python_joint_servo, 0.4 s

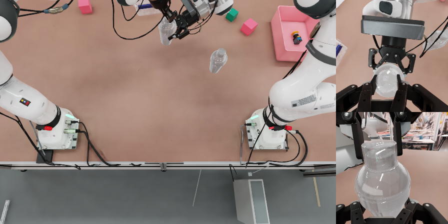R joints -5 38 41 -111 61 125 -130, 415 -15 193, -41 84 -35, 90 43 -2, 74. L joints -29 13 -26 -110 7 141 -1, 421 -25 293, 20 -29 -94, -83 -56 0, 44. Camera -296 -15 1035, 33 -1 -94, 0 -100 1
right.servo_j([-0.088, 0.656, 0.710, -1.939, 1.070, 2.178, -2.267])
right.gripper.move(0.074)
left.servo_j([-0.508, 0.231, -0.455, -1.915, 0.127, 2.464, -0.023])
left.gripper.move(0.044)

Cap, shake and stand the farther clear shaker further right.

right.servo_j([-0.085, 0.633, 0.703, -1.949, 1.042, 2.126, -2.134])
right.gripper.move(0.033)
left.servo_j([-0.457, 0.224, -0.479, -1.922, -0.069, 2.442, 0.064])
left.gripper.move(0.003)
